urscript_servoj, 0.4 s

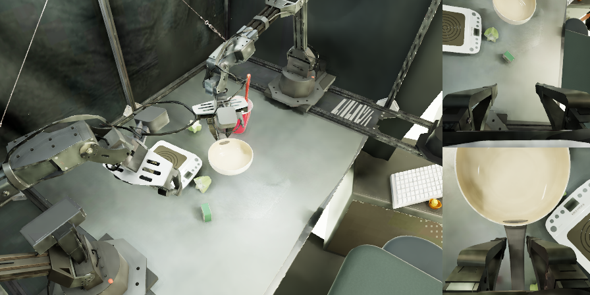R joints -6 20 -2 8 68 -58, 18 -11 118, -14 11 -98, 62 78 0, 26. L joints -22 -52 43 4 70 -31, -60 280 241, -15 -48 -86, -96 -13 24, 54. Camera -383 514 751, 42 -55 -72, -79 -61 0
servoj([-0.0980, 0.3412, -0.0435, 0.1368, 1.1919, -1.0177]) # right
rq_move(134) # right
servoj([-0.3883, -0.9011, 0.7480, 0.0681, 1.2257, -0.5353]) # left
rq_move(0) # left

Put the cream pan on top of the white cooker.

servoj([-0.1867, 0.4486, -0.2194, 0.1278, 1.2682, -1.0422]) # right
rq_move(255) # right
